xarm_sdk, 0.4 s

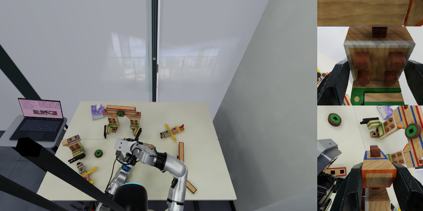R 345 70 273, 60 53 -60, 79 -27 55, 31. L 350 14 216, 75 -51 41, -61 -31 73, 63. Camera -62 -68 1000, 68 -4 -73, -3 -100 2
right.set_servo_cartesian([344.7, 69.8, 273.2, 137.4, -35.6, 99.1])
right.set_gripper_position(324)
left.set_servo_cartesian([349.7, 14.3, 216.4, 60.6, -33.1, 72.7])
left.set_gripper_position(659)

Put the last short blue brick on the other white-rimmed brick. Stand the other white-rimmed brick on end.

right.set_servo_cartesian([344.8, 67.6, 273.1, 137.3, -35.6, 99.2])
right.set_gripper_position(0)
left.set_servo_cartesian([349.7, 14.2, 216.5, 60.5, -33.1, 72.8])
left.set_gripper_position(229)
